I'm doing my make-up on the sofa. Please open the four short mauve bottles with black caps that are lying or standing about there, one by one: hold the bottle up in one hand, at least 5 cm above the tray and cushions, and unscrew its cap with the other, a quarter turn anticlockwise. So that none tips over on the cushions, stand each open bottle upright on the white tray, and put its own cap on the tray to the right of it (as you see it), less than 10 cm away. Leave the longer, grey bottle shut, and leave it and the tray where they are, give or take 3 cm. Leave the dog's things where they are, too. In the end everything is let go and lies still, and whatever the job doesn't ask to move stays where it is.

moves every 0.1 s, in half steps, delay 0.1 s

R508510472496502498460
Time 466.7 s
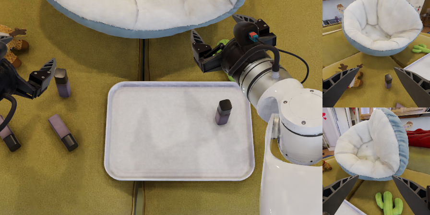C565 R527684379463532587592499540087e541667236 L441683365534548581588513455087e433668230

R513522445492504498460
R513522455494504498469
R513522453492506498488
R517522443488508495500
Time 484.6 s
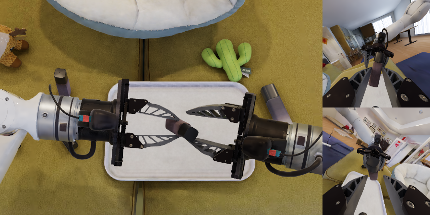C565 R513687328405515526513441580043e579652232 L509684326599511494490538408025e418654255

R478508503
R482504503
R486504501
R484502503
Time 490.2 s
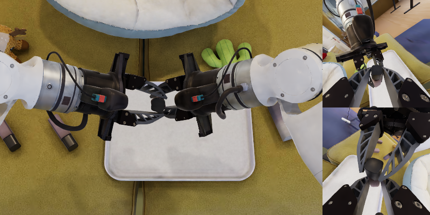C565 R500696344426565515475452584024e575645254 L503685337584553508477549416027e405646259

L500502500500500500485
R498498500500508506490 L502502500500492496490
R498498500501514510490 L502502500498484492490
R498500496501522514490 L500504494499476486490
R498500494499528516490 L500502494499472484490
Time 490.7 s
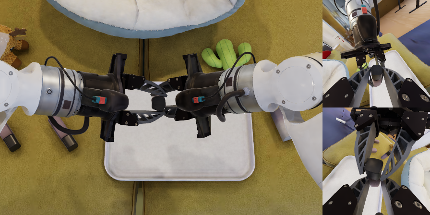C565 R500695345424560523487450585024e576646250 L503684339586548517489551414027e403649254

R498502492499528518490 L499506490499472482490
R498502492499528518490 L500506492499472482490
R498504492499530518490 L500506492497470482490
R498502492499530518490 L500506492499470482490
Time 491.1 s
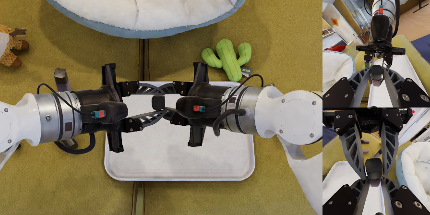C565 R500696345424551540512450586024e578650239 L503684339586537536514550415027e401655242

R496502492499528518490 L499506490499470482490
R496500492501528518490 L498506492497470482490
R496498494501530520490 L498506492497470482490e524532431
R496498492499530520490 L498506492497470484490e530530432
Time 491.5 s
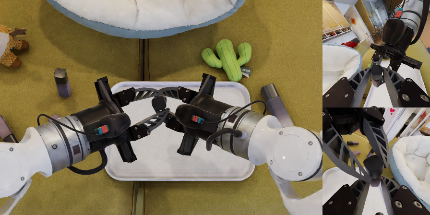C565 R501696345429541557537453580024e577654227 L503683338580526554538547421027e403661229

R496500492499528520490 L496506492497468482490
R496498494501528518490 L498504494497468482490
R498500496499518510490 L499496488497482490490
R498498496500506504490 L499486482498496496490
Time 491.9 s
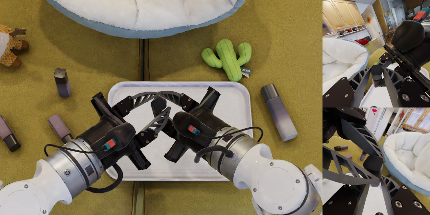C565 R500696344435535568554458573024e574657219 L503683338571519568557542429027e408665220

R500494502 L501482488
L501488490
L501488490
L501486488
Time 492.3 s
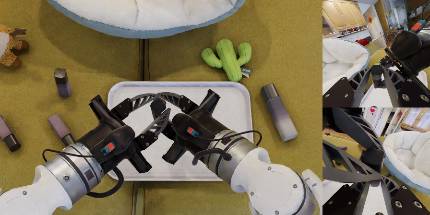C565 R500696344436534569556459572024e573658218 L503680336571518568558541429027e408665217

L501488490
L498486492
L498486492
L498488492
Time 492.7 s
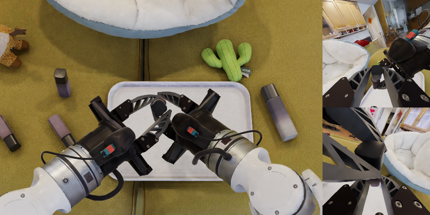C565 R500696344436534569556459572024e573658218 L503678334571518568557541429027e407664216

L498494496
hold
hold
hold
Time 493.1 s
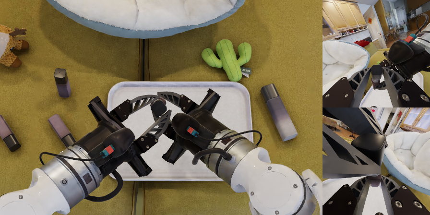C565 R500696344436534569556459572024e574657217 L503677334571518568557541429027e407664216

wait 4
R521504491
R543508484
R545498481
R531482480
R513482485 L494514474494496500490
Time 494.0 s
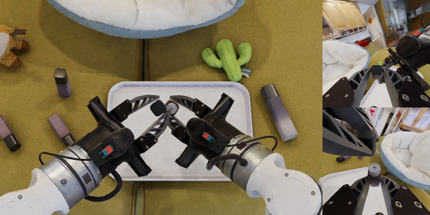C565 R507694341436533569556459572024e576655214 L503677334571518568557541429027e406664214

R504496492 L487528447488494499490
R498502496 L487532445488494499490
L490546469484492497490
L491566485480488497490
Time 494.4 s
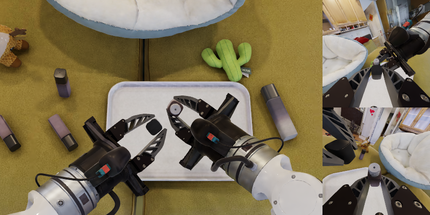C565 R508693340436533569556458572024e578654213 L500683325568523570561534429027e406664208

L494558494484490497490
L503546518484492497490
L507544545484492497490
L510542561484490497490
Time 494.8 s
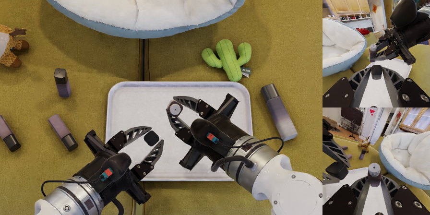C565 R508693340436533569556459572024e578654213 L500693327564530571566525429027e409665207

L508526543490494499490
L510524543490494497490
L511536551486492497490
L512544561484490497490
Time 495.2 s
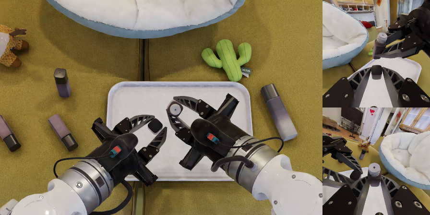C565 R508693340436534569556459572024e578654213 L501702337560537571571516431027e417667215

L507524545490494497490
L506528542490494497490
L507540551486492499490e548502541
L511548559482490499490e555498551
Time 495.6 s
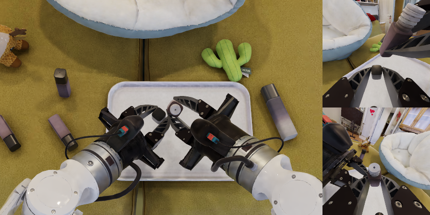C565 R508693340436534569556459572024e578654213 L503710346557543570574509433027e424668223

L508524541490492497490
L504530526492494498490
L503548522492494498490
L501544516494496500490
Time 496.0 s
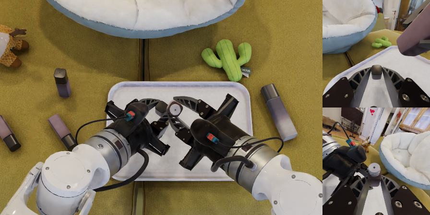C565 R508693340436534569556459572024e578654213 L504716352555546569577504436027e430668228

L502530508
L502512506500500500514
L502504504500500500512
L502496504502500500509
